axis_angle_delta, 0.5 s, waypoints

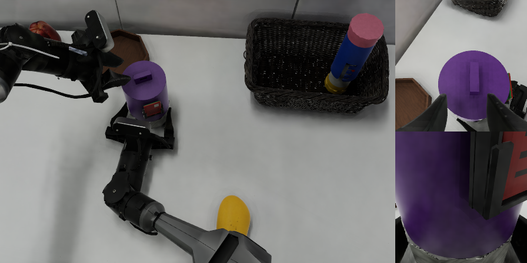R 476 126 23, 98 -9 -17, -9 -100 0, 89. L 473 162 187, 32 -62 -72, -90 -44 -3, 34. Camera 16 -16 951, 41 3 -91, 7 -100 0

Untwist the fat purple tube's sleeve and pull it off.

right gripper: 7.7
left position: -0.2 -0.6 0.1; rotation: -0.74 0.31 -0.60 1.8; gripper: 3.3
